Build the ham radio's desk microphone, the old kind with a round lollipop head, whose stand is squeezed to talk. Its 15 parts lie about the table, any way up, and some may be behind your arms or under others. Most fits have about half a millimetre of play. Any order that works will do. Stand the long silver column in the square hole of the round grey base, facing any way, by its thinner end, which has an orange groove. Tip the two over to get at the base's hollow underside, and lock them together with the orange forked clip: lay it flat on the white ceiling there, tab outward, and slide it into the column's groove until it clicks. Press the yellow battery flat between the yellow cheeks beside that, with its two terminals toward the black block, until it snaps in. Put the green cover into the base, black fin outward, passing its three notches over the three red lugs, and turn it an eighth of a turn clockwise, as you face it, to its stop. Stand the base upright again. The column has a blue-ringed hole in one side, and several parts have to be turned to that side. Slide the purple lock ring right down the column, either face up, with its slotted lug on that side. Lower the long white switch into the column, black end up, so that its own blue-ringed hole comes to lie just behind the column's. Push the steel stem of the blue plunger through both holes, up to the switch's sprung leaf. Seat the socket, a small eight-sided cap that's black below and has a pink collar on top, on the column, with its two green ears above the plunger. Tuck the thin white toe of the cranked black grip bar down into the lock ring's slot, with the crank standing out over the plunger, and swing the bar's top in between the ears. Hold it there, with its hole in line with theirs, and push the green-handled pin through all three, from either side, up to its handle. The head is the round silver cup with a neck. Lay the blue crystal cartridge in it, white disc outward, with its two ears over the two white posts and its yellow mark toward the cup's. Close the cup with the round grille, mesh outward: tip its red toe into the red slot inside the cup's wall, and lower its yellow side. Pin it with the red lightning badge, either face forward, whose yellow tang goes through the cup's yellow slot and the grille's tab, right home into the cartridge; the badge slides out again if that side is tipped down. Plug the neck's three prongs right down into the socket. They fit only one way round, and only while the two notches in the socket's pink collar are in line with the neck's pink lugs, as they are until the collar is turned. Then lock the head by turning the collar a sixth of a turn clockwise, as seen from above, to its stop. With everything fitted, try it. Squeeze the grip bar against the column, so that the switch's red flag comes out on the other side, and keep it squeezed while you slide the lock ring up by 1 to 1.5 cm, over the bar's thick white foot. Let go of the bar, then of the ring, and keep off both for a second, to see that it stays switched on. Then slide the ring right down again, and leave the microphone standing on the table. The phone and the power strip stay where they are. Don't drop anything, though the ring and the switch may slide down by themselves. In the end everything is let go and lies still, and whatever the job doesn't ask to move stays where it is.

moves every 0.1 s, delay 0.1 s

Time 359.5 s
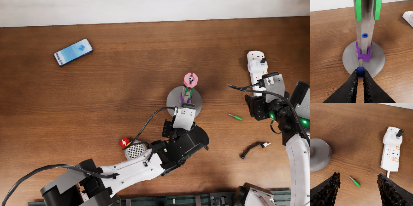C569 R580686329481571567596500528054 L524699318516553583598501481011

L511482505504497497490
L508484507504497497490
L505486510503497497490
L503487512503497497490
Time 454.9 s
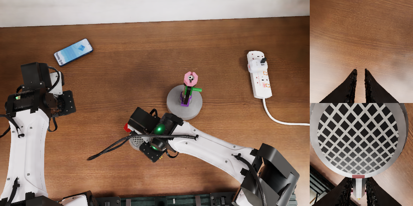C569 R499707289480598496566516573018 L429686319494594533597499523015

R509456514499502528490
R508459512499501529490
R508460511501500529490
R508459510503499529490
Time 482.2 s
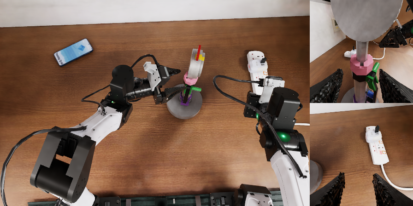C569 R582685329510565575599500487041 L522672335596507527527499404058

L498498496
hold
hold
hold
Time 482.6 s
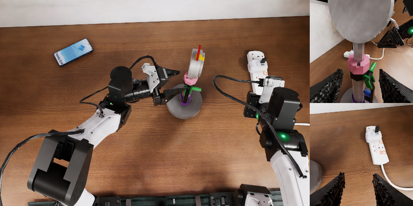C569 R582685329510565575599500487041 L521671334596507527527499404058

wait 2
R495504499501496501500 L493511493500504500500
R491508498502491502500 L486522485500508502500
R487513496502488503500 L482531479499511503500
R488516493500489503500 L488525481499510503500
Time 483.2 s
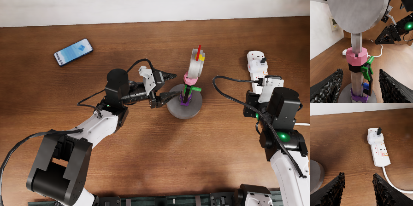C569 R580685330506563577600500492041 L518675332597508524524499403058

R484516495501485504500 L490530483501515503519
R479513499503481506500 L489536485503519504519
R481513498502484505500 L491533490503517503509
R479513497502483505500 L500532500505518502500
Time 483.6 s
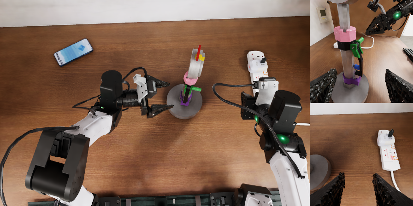C569 R576687330493561579600504505041 L513684326599513511512496401076

R478511498503482505500 L508529510507519501500
R480510498503483505500 L509530514508518501500
R477510497504481506538 L515529517511517500500
R475510496505479506538 L521526522514517498500
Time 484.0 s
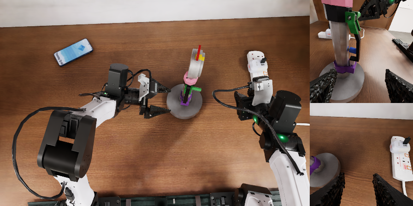C569 R570687332478556580597507522050 L513696327598518493495488401076

R478510495503482505518 L520519520514514497500
R476511494503480505500 L518521519512513497500
R474509495505478506500 L517522520509512498500
R471508496507475507500 L514518518510509497500
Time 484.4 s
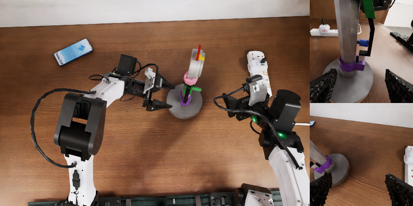C569 R564686333462550578591508540078 L517702333596521482484490402076

R469507495507474507500 L511514510510506496500
R468506494507473507500 L509508502506504496500
R468504494508472507500 L509506501502503497500
R468501494509472507500 L508507500500503498500
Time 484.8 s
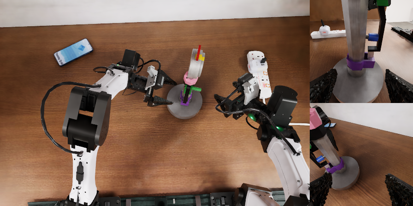C569 R556688334441541570579509561078 L518704337596521480480499402076

R469498495510472507500 L508507500499503498500
R468495496511472507500 L506507499
R468496495511472507500 L503505499
R477496494508479505500
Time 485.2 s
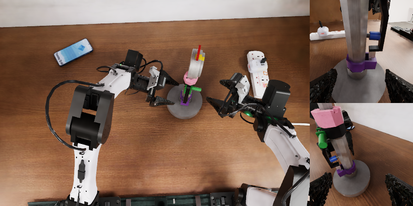C569 R547689335423532555560509579078 L520706337595520478477500403076

R480496494508481505500
R482495495508482505500
R482499494506482505500
R487499493504487504500
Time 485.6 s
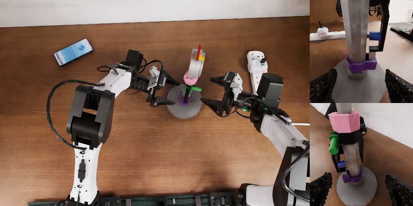C569 R541689335413526542545505589078 L520706337595519477477500403076

R489498493505489504500
R489498494504489504500
R488500495503488505500
R489501495504488505500
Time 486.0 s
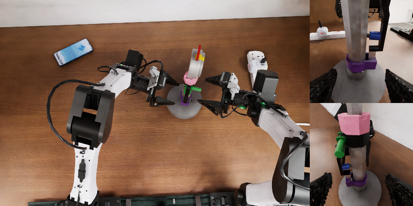C569 R538689335408523532534503594078 L520706337595519477477499403076

R489500494504489505500
R491499494504491504500
R494498494502493503500
R497498495501496503500
